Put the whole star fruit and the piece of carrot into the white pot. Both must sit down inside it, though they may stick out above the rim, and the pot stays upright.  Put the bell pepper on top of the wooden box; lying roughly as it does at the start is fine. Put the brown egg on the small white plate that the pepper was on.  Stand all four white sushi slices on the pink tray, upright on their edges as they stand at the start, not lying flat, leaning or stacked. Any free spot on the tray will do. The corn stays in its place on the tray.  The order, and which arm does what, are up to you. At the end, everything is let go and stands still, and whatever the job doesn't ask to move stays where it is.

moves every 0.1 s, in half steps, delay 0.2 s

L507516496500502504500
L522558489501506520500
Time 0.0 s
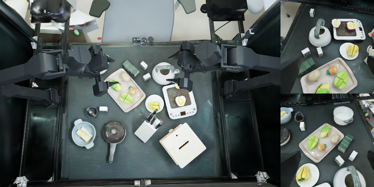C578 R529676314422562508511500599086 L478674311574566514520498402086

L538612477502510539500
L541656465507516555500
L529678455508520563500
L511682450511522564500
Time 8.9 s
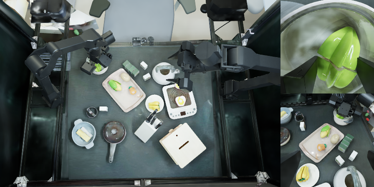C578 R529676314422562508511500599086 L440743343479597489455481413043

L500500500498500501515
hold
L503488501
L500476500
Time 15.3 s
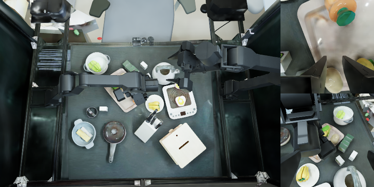C578 R529676314422562508511500599086 L492735307492598517411501455020

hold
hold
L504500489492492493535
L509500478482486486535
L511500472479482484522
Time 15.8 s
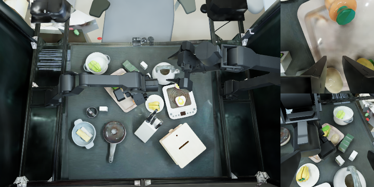C578 R529676314422562508511500599086 L492735307492598517411501455027

L512500474479482484500
L512500474479482484500
L512500474478482482500
L511500472479482484500
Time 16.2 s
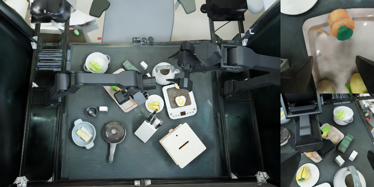C578 R529676314422562508511500599086 L494735302502600503417503444056

L509500473477482485500
L507498483487488491500
L506504486488490490500
L508506485488488488500
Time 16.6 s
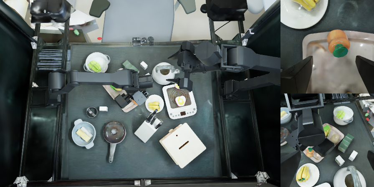C578 R529676314422562508511500599086 L496735297513599489425503434056

L507508483486490489500
L505508487489492492500
L504512489493494495500
L505514491493494495500
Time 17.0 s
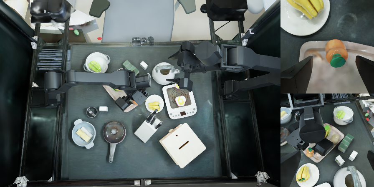C578 R529676314422562508511500599086 L497737295521596482430502428056

L504512494494494496500
L502506495496496497500
L501506497
L500510500
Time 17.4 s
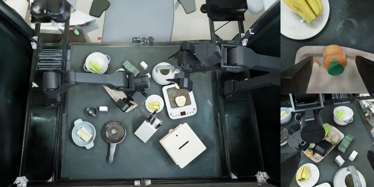C578 R529676314422562508511500599086 L498739293524595479433501425056

L500512500
L500512500
L500510500
L500508500
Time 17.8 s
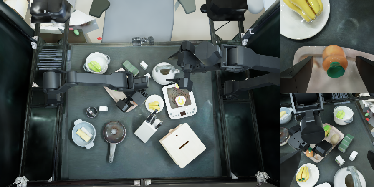C578 R529676314422562508511500599086 L498741293525595479434501425056

L500510500
L500508500
L500510500
L500510500
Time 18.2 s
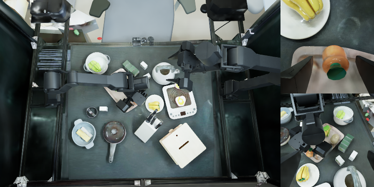C578 R529676314422562508511500599086 L498742293525595479434501425056

L500510500
L500510500
L500508500
hold
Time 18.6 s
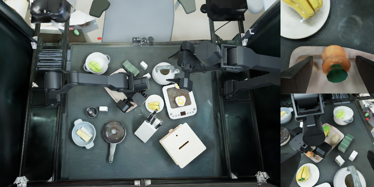C578 R529676314422562508511500599086 L498744293525595479434501425056

hold
hold
hold
L500500500500500500465
L500502500500500500465
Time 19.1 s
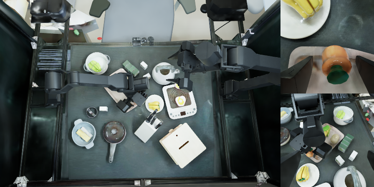C578 R529676314422562508511500599086 L498745293525595479434501425056

L500500500500500500480
L500498500500500500492
L498488501500500500492
L500474500499500498492
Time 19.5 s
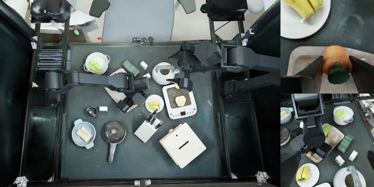C578 R529676314422562508511500599086 L498745293525595479434501425029

L500480500
L502480499
L502476499
L502478499
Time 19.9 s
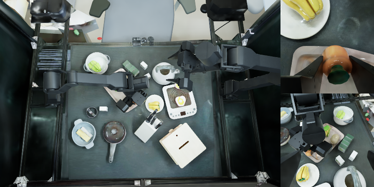C578 R529676314422562508511500599086 L498741293525594479434501425029

L500492500
hold
hold
hold
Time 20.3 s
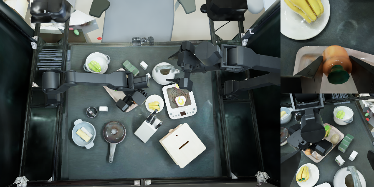C578 R529676314422562508511500599086 L498739293525594479434501425029

L495496512501494502490
L483486546500476504490
L465474593501452506490
L440466627501430506490
L414462647502412508490
L393458650499402507490
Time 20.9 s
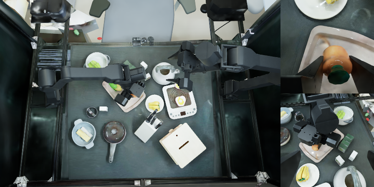C578 R529676314422562508511500599086 L493735305527595485452499412028

L376458641498398505490
L365464624500400504490
L367468601502406504490
L381476574501420502490
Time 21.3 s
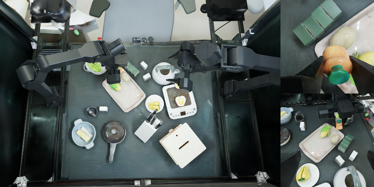C578 R529676314422562508511500599086 L472727335526597504518499402028

L404482549500438500490
L442490526500462500490
L476496510500484500490
L494500501
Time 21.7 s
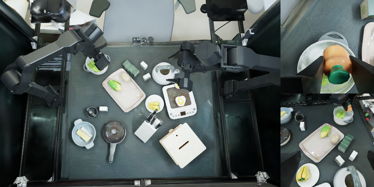C578 R529676314422562508511500599086 L450722349519597516564500423028

hold
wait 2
L500510500
L503522501
L503528501
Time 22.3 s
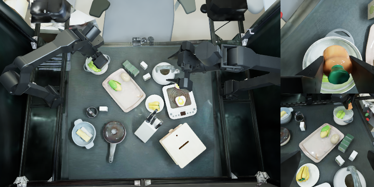C578 R529676314422562508511500599086 L448722350518597517567500426028

L501528502
L500528500
L501528502
L501528502
